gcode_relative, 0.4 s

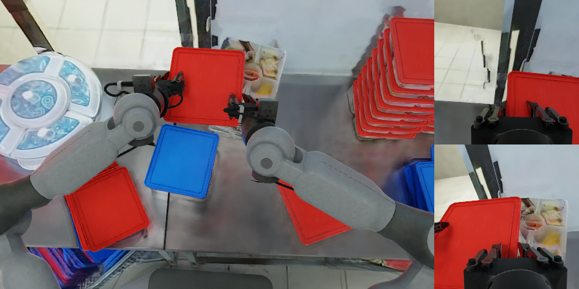R 644 -51 402, 77 24 -60, 16 -97 -18, 31. L 701 123 401, 82 -10 -57, -1 -99 16, 36. Camera 117 -35 1261, 41 3 -91, 7 -100 0

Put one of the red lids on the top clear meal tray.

T1 G91 G1 X10.7 Y-15.8 Z-3.9 A-0.1 B0.0 C-2.3 S30.6
T2 G91 G1 X15.5 Y-17.1 Z-4.5 A-0.1 B-0.3 C-1.4 S34.8
